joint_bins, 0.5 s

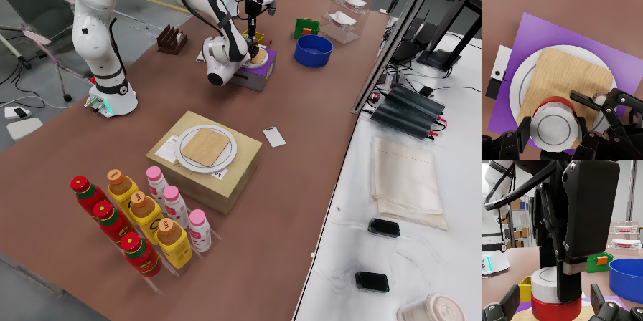R joints 43 27 -10 -131 122 99 -158, 386 -6 177, -3 100 1, 100 3 -1, 82. L joints -12 33 -51 -98 27 117 -97, 389 -2 195, -1 0 -100, 45 -89 -1, 53. Camera 846 -1122 841, -22 55 -80, 90 44 6

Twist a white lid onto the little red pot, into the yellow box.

139 130 121 131 133 128 130 244 128 128 128 128 128 128 128 42
